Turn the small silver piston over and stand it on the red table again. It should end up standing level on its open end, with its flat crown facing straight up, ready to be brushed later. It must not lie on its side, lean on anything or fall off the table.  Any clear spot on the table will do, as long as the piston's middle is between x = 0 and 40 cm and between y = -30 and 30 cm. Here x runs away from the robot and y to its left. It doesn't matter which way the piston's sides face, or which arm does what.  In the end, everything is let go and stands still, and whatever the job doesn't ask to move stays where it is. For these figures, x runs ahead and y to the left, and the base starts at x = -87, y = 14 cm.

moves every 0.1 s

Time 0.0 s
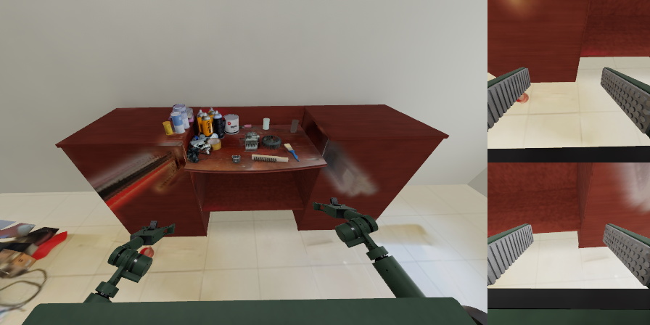C536 R602683401499565576600504498087e609639261 L390699379498568574600501502087e387642239 E500537

R488493499499498500489 L505487499499503500489 B500500498
R476486497499497499489 L511475499499505500489
R464479496499496499493 L516462500499508501492
R456476495498495500500e509494515 L520454498498510501500
R454473496498494499500e514491520 L520450499499510501500
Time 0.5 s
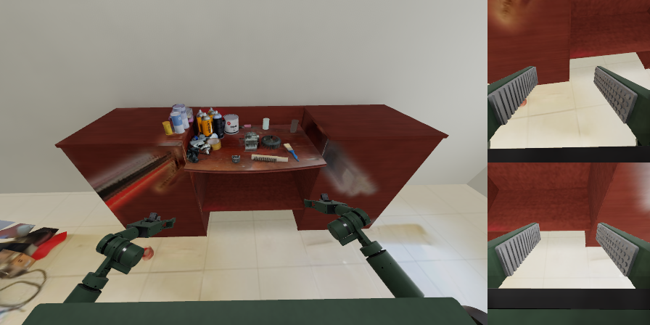C536 R585674398495568573600503505074e608638265 L398682377507570571599502488073e380641245 E500537

R456473495498494498500 L521450499499511501500
R453472496498494500500 L521449500499511501500
R452473496498494500500e492490525 L520449500499510501500
R452472496498494499500e493488528 L521448500499510501500
R454472496498494498500 L521448500499511501500
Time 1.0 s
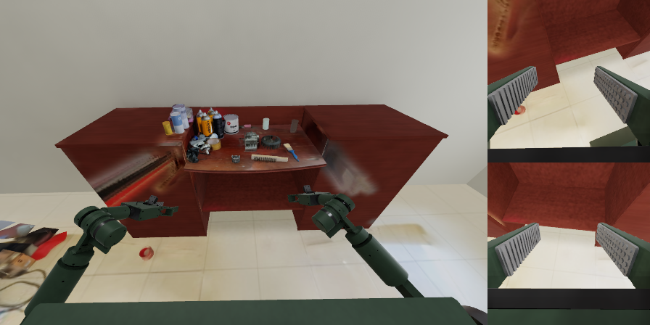C536 R559659395488572569599501516074e603632278 L410655376520573565595502468073e372635263 E500537

R452472496498494499500 L521448500499511500500
R452473496498494500500 L521448500499510500500
R452472496498494500500e482481527 L520447501499510501500
R452472495498494499500e481478528 L520447500499511501500
R453471496499494499500 L521446501499511500500
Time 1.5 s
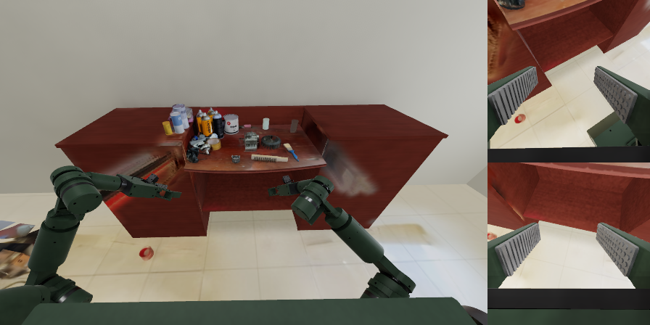C536 R533645391482575564596500527074e590623291 L422627375532576556586501449073e371621288 E500537

R452472495498494499500 L521447500499510501500
R453473495498495499500 L521446501499510501500
R453472496498495500500 L521448500499510500500
R459476496498495500500 L517455500500509500500
R466479496499496499500 L515462500499508500500
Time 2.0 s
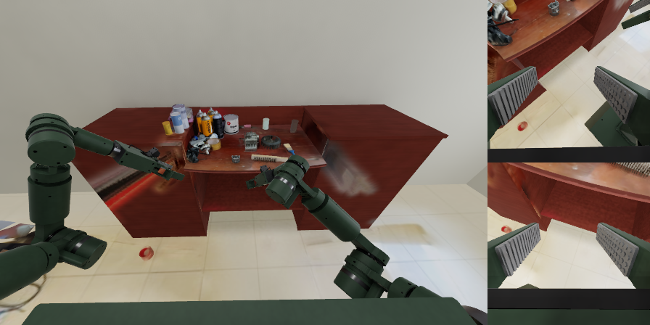C536 R509631388477578558593500537074e575610300 L432602374541578547575500434073e375601307 E500537

R474484497499497499500 L512471499499506501500
R479488498499497500500 L509477500500504501500
R490494499 L505488500
R498498500 L501497500
hold
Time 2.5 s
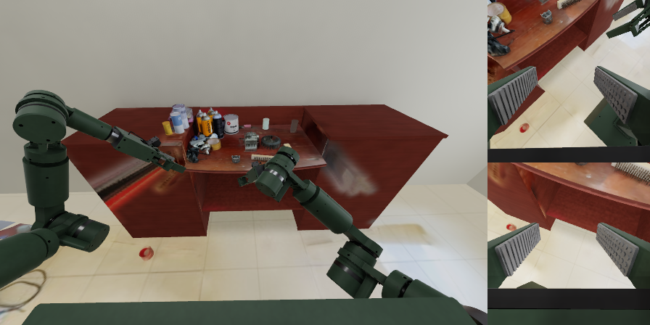C536 R502627387476579557592500540074e570605303 L436594374543579544572500430073e378593312 E500537

hold
B505501500
B510502500
B514503500
B517504500
B518505500
B519506500
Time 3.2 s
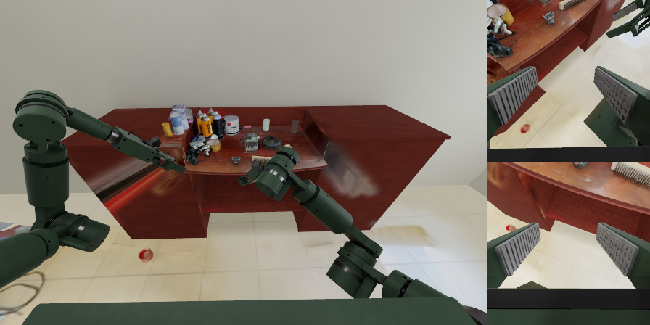C538 R508628384476579557592500540074e576606300 L441595371543579544572500430073e383593309 E500537

B519506500
B519506500
B518505500
B518505500
B518505500
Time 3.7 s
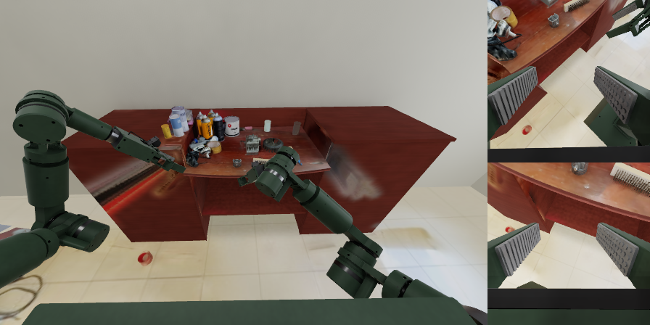C538 R505626385476579557592500540074e573604300 L439593371543579544572500430073e381592309 E500537

B518505500
B519505500
B519505500
B519506500
B519506500
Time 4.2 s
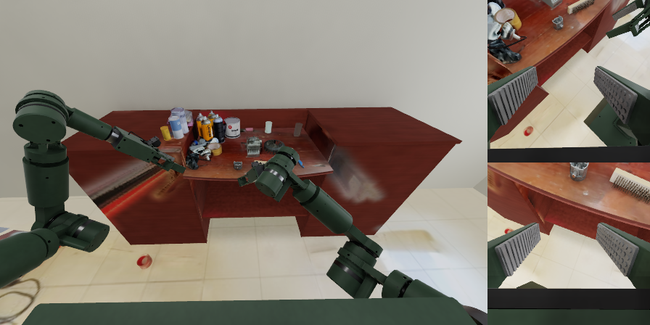C538 R507630383476579557592500539074e574608297 L440597370543579544571500430073e382596308 E500537

B518506500
B518505500
B518505500
B518505500
B519505500
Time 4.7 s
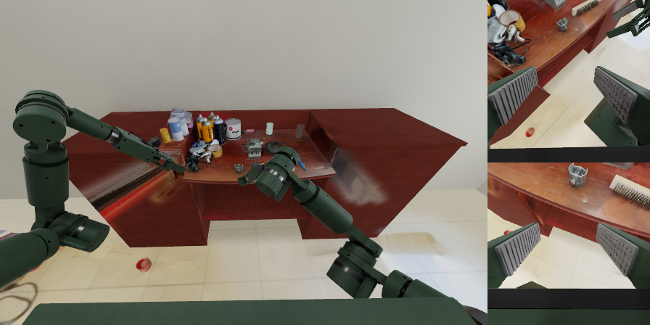C538 R503633385475579556591500541074e572611301 L437600371542579544572500431073e380598308 E500537

B519505500
B519505500
B518505500
B518506500
B518506500
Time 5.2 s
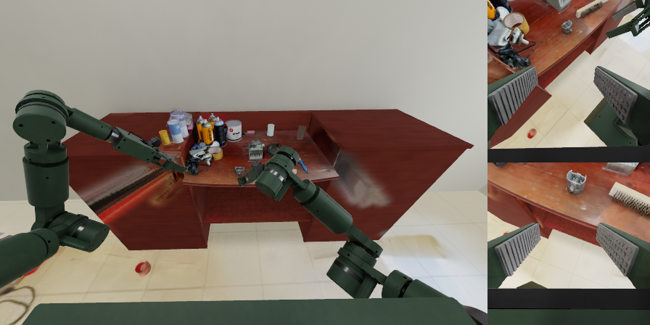C538 R505632386476579557592500540074e574610302 L439599373543579544572500430073e381597311 E500537

B518506500
B519505500
B519505500
B519505500
B519505500
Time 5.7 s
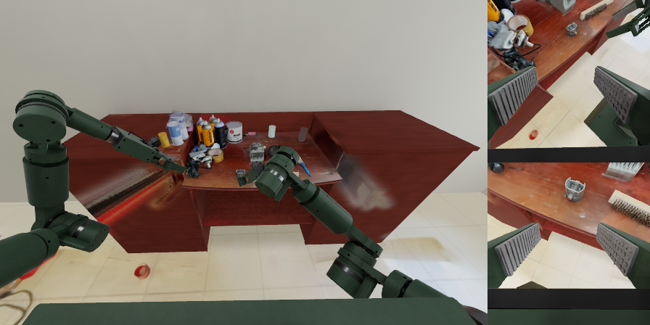C538 R504630382476579557592500539074e572607297 L438597369543579543571500429073e379595308 E500537

B518505500
B518505500
B518505500
B518506500
B519506500
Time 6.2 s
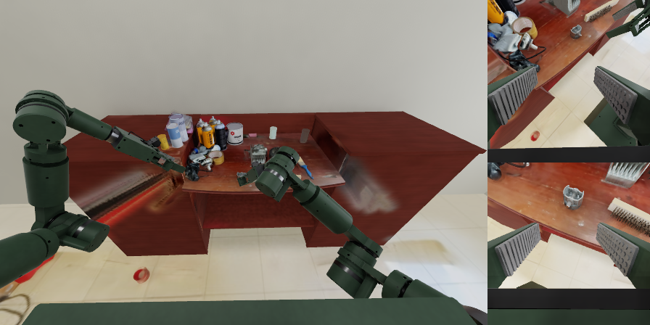C538 R504630387476579557592500539074e572607302 L438597374543579544571500430073e380595312 E500537

B519506500
B519505500
B519505500
B518505500
B518505500
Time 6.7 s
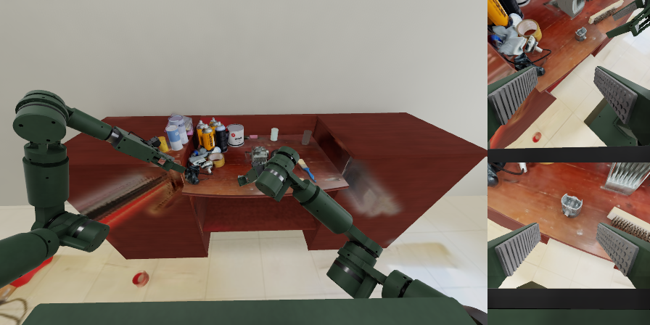C537 R507630386476579557592500538074e574608300 L440597373543579543570500429073e381596312 E500537

B518505500
B518505500
B518506500
B519506500
B519506500
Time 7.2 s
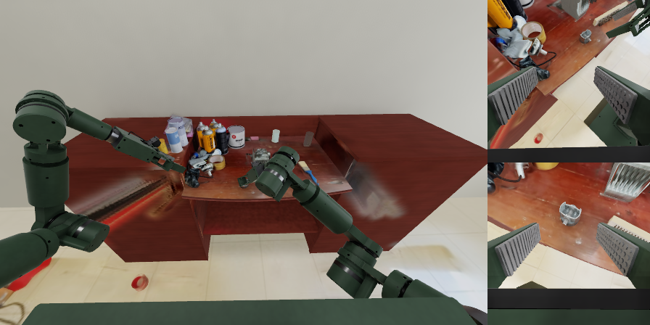C538 R505631385476579557592500540074e574609300 L439599371543579544571500430073e381597309 E500537

B519505500
B519505500
B518505500
B518505500
B518505500
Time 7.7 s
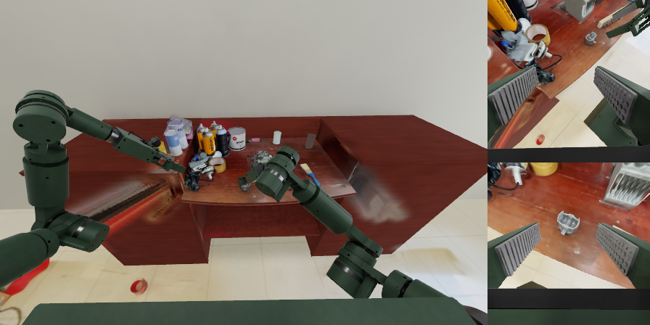C538 R508631382476579557592500539074e576609296 L442599369543579543571500429073e383597307 E500537

B518505500
B519506500
B519506500
B514505500
B509503500
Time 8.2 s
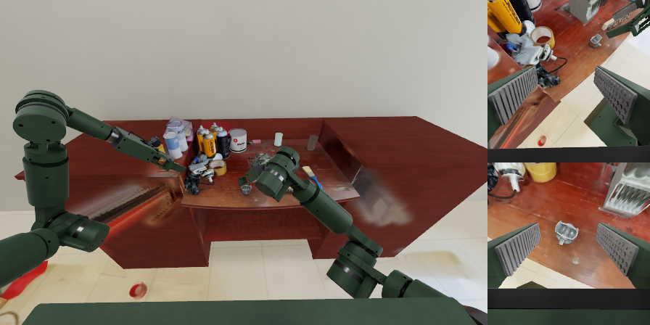C538 R505630384475579556591500541074e575608299 L439597370542579544572500431073e382595307 E500537

hold
hold
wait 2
R498511503
R496522507500501500500
R496528508499502500500
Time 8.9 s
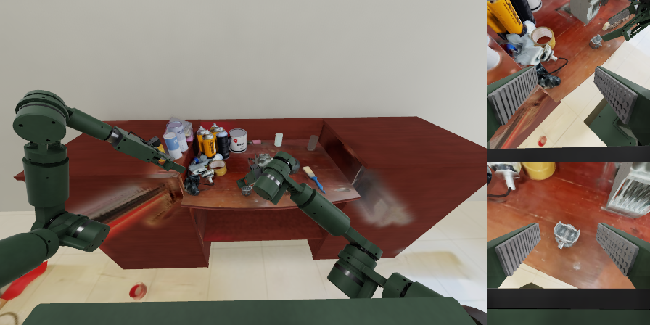C538 R504636386475579557592500540074e575609298 L439597370542579544572500431073e382595307 E500537

R495531508499502500500
R496527507
R497522506
R497517505
R498514504
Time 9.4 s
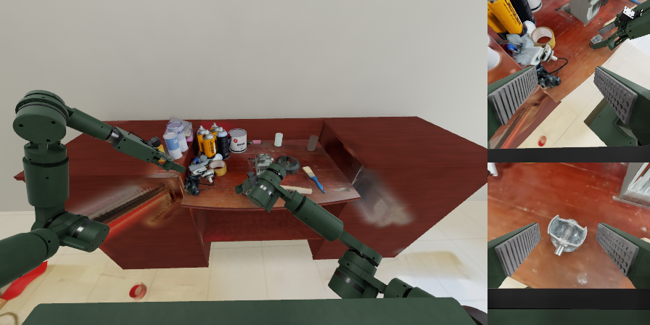C538 R502648390476579557592500539074e574612296 L439597370542579544572500431073e382595307 E500537

R498511503
R498509502
R499505501
hold
hold
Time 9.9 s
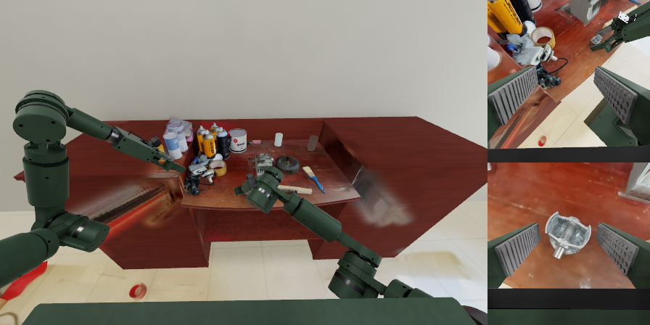C538 R501651390476579557592500539074e574612296 L439597370542579544572500431073e382595307 E500537

hold
R500500500500501500460
R500500500500500500460
R500500500500500500460
R500500500500500500460
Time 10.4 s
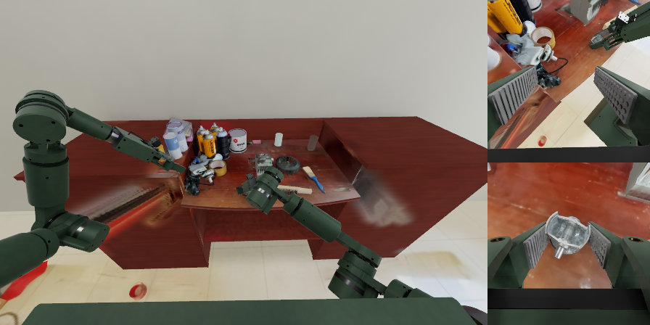C538 R501651390476579557592500538049e574612296 L439597370542579544572500431073e382595307 E500537

R500500500500500500460
R500500500500500500460
R500487500500500502490 L507499502496496496500
R500474500501500504490 L514499505492492492500
R499468501503500515490 L521499507488489489500
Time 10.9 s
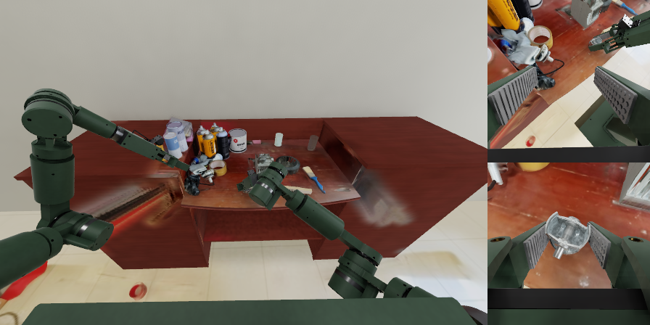C538 R501644390471576558592507538049e576613295 L443597371546579541577488438073e386595308 E500537

R498466501505501524490 L525498508485486487500
R501470501504502526490 L527497508485485486500
R500471500504501526490 L528498508485485486500
R501473501505501526490 L527498508484486486500
R500475501504502527490 L527498509484486486500
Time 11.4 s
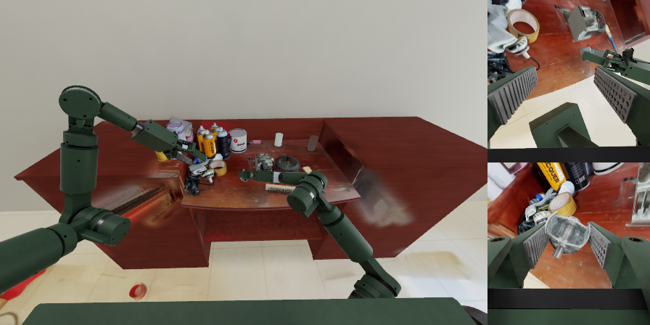C538 R500625391439547564578548539049e587628284 L458596376557576533582451471073e398594310 E500537

R500477500504502526490 L527498509484485486500
R500478500504501526490 L527498508484485486500
R500482501504501526490 L528498508485485486500
R501482502504501526490 L528499509484485485500
R500485501504501526490e519510483 L527500509484486485500
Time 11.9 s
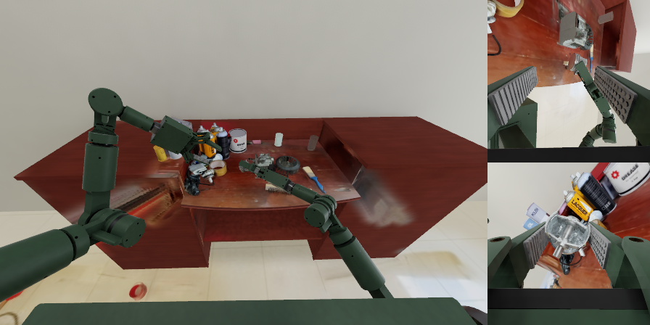C538 R499613392427510567549577542050e590637270 L472595382567568530569428509073e409594309 E500537

R500486501504501526490e528506493 L527500508484486486500
R500490501504501525490 L527503508484485486500
R500490502505502525490 L527504509484485486500
R499494502504501521490 L522507507486488488500
R500499503503500518490 L518509505489490490500
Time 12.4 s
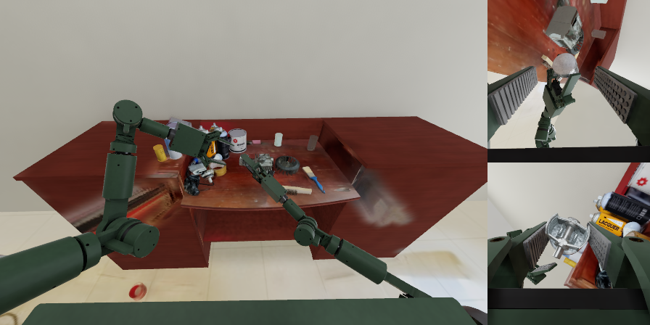C538 R499605393436465568504588548050e609633279 L486597387577556532538421548073e420599305 E500537

R498497501503500514490e486494510 L514509504491492492500
R497497500502500510490e480499502 L510507503493494494500
R498499500501500505490 L505503501496497497500
hold
hold
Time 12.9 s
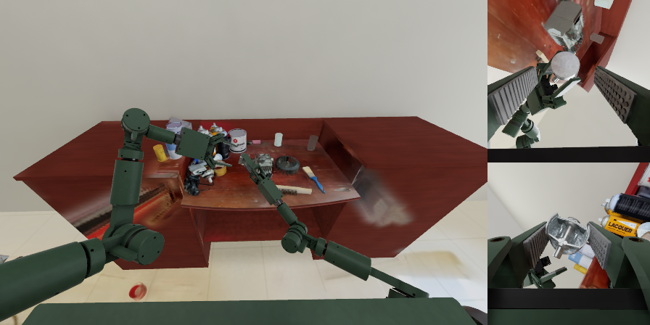C538 R499604393441456568493586550050e604631282 L490599388578553533528423557073e424602302 E500537

hold
L508506502
L517511503
L518512503
L516511504
L513509503e496503500
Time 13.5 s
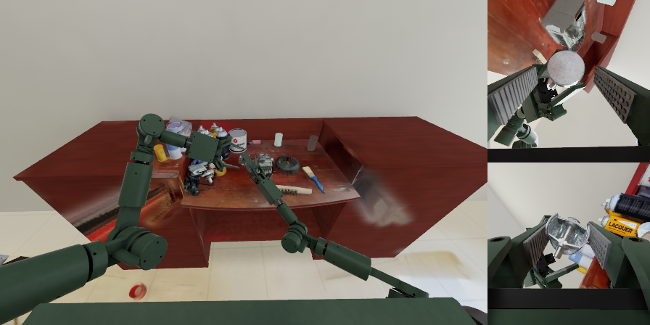C538 R499604393441456568493586550050e604631282 L498604391578553533528423557073e427602301 E500537

L510507503e494503501
L507507503
L506505502
L504502501500500500460
L501500500500500500460
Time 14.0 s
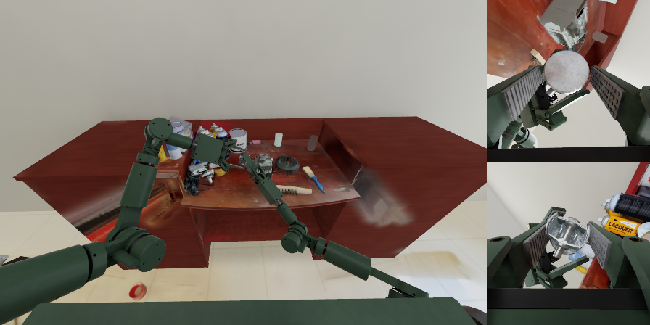C538 R499604393441456568493586550050e604631282 L501606392578553533528423557057e426603301 E500537

L500500500500500500460
L500501500500500500460
L500501500500500500460
L500500500500500500460
hold
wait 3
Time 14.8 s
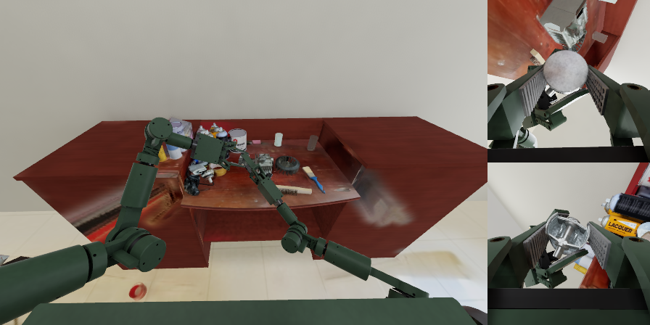C538 R499604393441456568493586550050e604631282 L501606392578553533527423557049e426603301 E500537

R500500500500500500527
R500500500500500500527
R500500500500500500525
R500500500500500500509
hold
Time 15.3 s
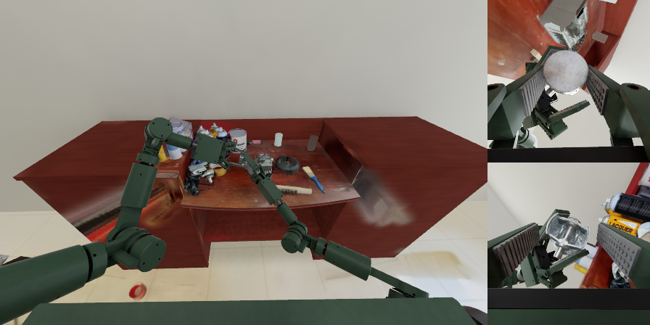C538 R499604393441456567493586550075e605632281 L501606392578553533528423557049e426603302 E500537

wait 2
R508506491
R515512482
R530511481 L498503501503502506490
R542505482 L496506503506504513490
R542499491 L494509505509505518490
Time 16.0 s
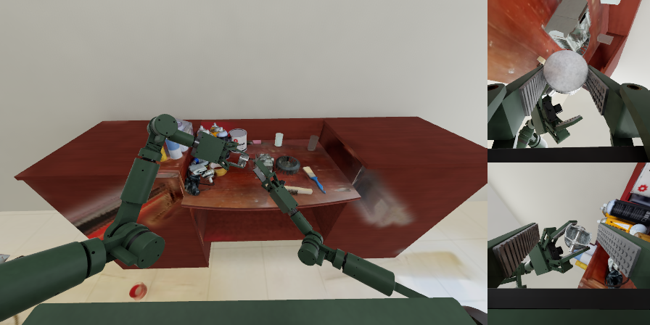C538 R513606385441455567493586551075e617634274 L500609393572561533540424551049e425599304 E500537

R539493498 L492512506511506522490e491482513
R530492500 L492516506512507523490e493483511
R523494500 L492519506512507524490
R512498500 L494521504511507524490
R503501500 L495523504511507523490
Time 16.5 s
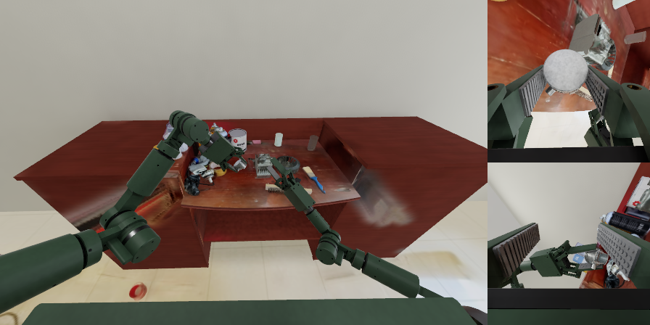C538 R525603385441456567493586551075e628633272 L496619395543580541577443529049e425592308 E500537

L495526504511507523490
L496529503511507524490
L497532502512507524490
L497534502511507523490
L497534501509506521490
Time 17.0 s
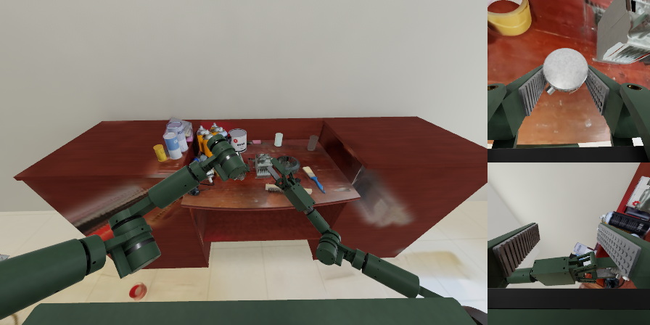C538 R525603385441456567493586550075e628633272 L493636397511583555598480510049e430593306 E500537

L498532500509506519490
L499526500507505514490
L499521500504503510490
L500517500502501505490
L500514499e507513490
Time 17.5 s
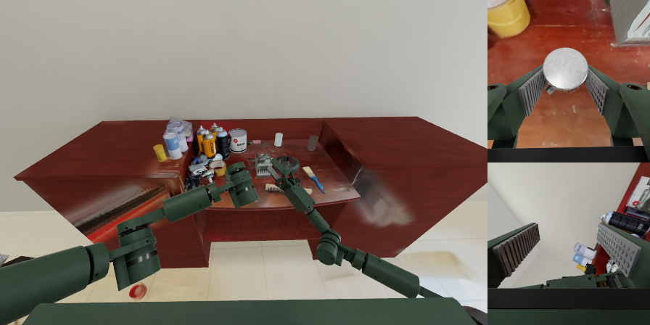C538 R525603385441456567493586550075e628633272 L493648398498578562600500503049e433597303 E500537

L500511499e507513490
L501511498
L500505500
hold
hold
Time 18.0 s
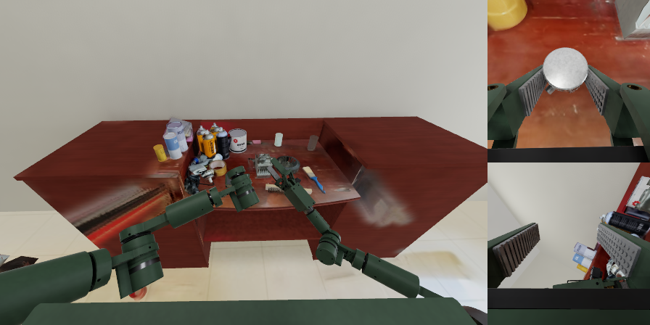C538 R525603385441456567493586550075e628633272 L493652398498579562600500503049e435600301 E500537

hold
hold
L500502500
L500503500
L500502500
L500500500
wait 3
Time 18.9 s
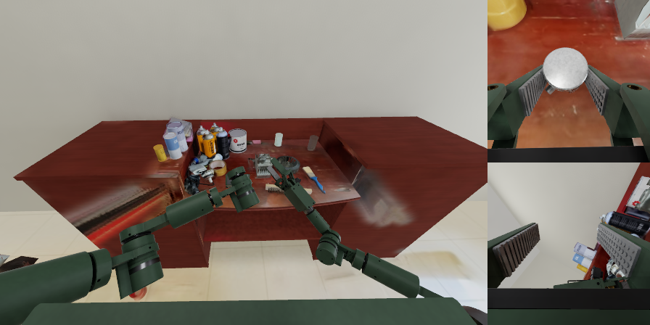C538 R525603385441456567493586550075e628633272 L493652398499579562600500503049e435600301 E500537

L500501500500500500519
L500500500500500500519
L500500500500500500518
L500500500500500500509
hold
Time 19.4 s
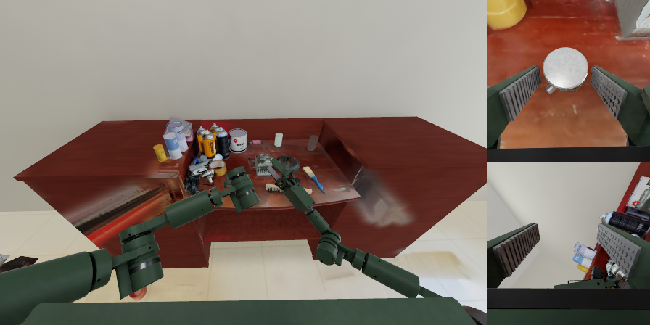C538 R525603385441456567493586550075e628633272 L493652398499579562600500503066e435600301 E500537

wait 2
L500492497
L500483494
L501471491500500500510
L501463488500500500510
L501459487501501500508e506494500
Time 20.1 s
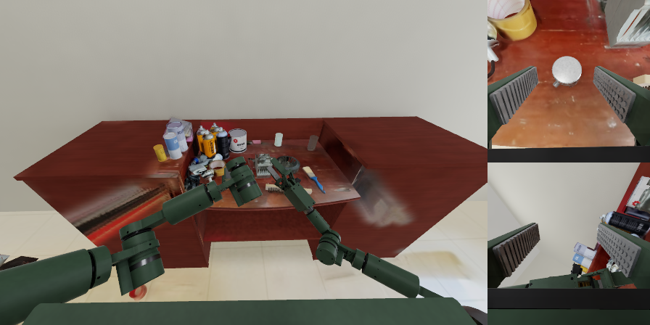C538 R525603385441456567493586550075e628633272 L493638393498579562600500503073e436597301 E500537

L501457486e508491500
L502467489
L502475493
L500487497
L500497500
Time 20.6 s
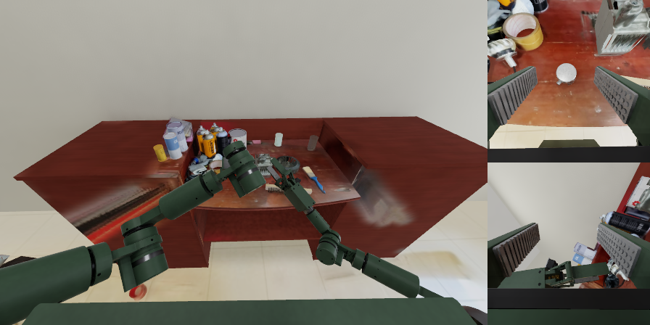C538 R525603385441456567493586550075e628633272 L493625388498578562600500503074e438594302 E500537

hold
hold
hold
hold
hold
